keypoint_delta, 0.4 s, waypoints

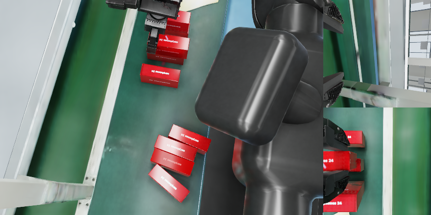R -24 865 449, -11 99 2, 18 0 98, 40. L -218 715 -125, -87 27 42, 43 -2 90, 82. Camera 994, 0 96 27, 100 0 0

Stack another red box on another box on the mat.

R497507512503499520496499482
